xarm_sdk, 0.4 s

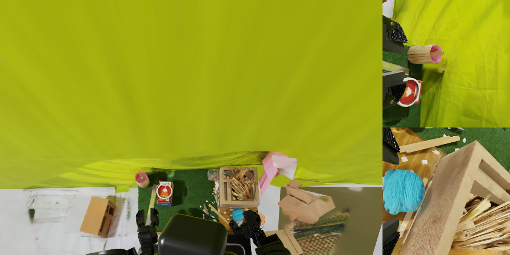R 261 -255 15, 56 26 -79, 42 -91 0, 82. L 262 211 192, 87 13 -47, 15 -99 0, 30. Camera 59 21 1600, 41 -1 -91, -1 -100 1
right.set_servo_cartesian([260.8, -255.2, 14.6, 179.9, -37.7, 25.0])
right.set_gripper_position(848)
left.set_servo_cartesian([262.4, 211.4, 192.0, 179.7, -61.7, 8.7])
left.set_gripper_position(306)

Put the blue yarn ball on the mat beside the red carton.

right.set_servo_cartesian([268.5, -251.6, 5.1, 179.8, -37.9, 25.0])
right.set_gripper_position(850)
left.set_servo_cartesian([262.1, 211.2, 192.2, 179.7, -61.7, 8.8])
left.set_gripper_position(311)
